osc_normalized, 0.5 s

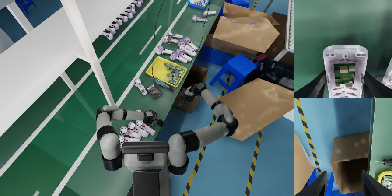R 438 -300 185, 8 -5 -100, 56 83 1, 42. L 340 -31 27, 6 9 -99, -82 57 0, 43. Camera -134 -6 1245, 49 -1 -87, -2 -100 0

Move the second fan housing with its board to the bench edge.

[0.000, 0.000, 0.000, 0.000, 0.000, 0.000, 0.05, 0.011, -0.001, 0.168, -0.005, -0.003, -0.008, 0.30]
